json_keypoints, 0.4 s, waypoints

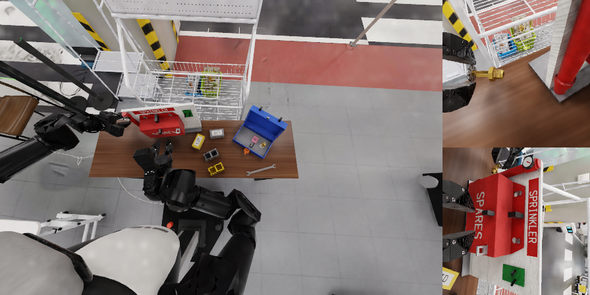R 426 17 242, 84 21 -49, 23 -97 -2, 31. L 599 303 94, 47 -16 -87, -78 38 -49, 28. Camera 240 -253 854, 26 0 -97, 2 -100 0
{"right": {"points": [324.5, -7.8, 301.6, 419.8, 42.1, 242.8, 431.6, -7.1, 242.0]}, "left": {"points": [543.2, 321.5, 197.9, 580.5, 312.0, 81.7, 618.3, 293.4, 105.4]}}

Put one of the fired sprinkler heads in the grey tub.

{"right": {"points": [312.8, -142.9, 344.7, 364.5, -65.2, 264.8, 393.4, -108.1, 258.9]}, "left": {"points": [533.0, 304.3, 356.5, 580.8, 280.6, 248.6, 596.6, 273.9, 258.9]}}
